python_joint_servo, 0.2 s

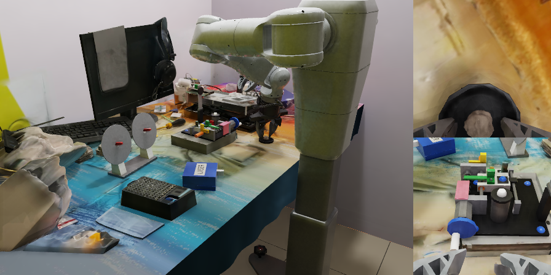R joints -143 25 108 -88 74 -25 60, 385 -236 169, 4 83 -56, 100 -6 -1, 26. L joints 3 -100 27 -95 -155 8 59, 249 -176 20, 15 -16 -98, -56 -83 6, 29. Camera -335 999 522, 55 -75 -36, -81 -59 -1
right.servo_j([-2.503, 0.439, 1.890, -1.539, 1.295, -0.439, 1.041])
right.gripper.move(0.026)
left.servo_j([0.051, -1.737, 0.469, -1.663, -2.698, 0.147, 1.035])
left.gripper.move(0.029)

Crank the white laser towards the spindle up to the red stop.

left.servo_j([0.027, -1.723, 0.444, -1.692, -2.717, 0.150, 1.054])
left.gripper.move(0.030)
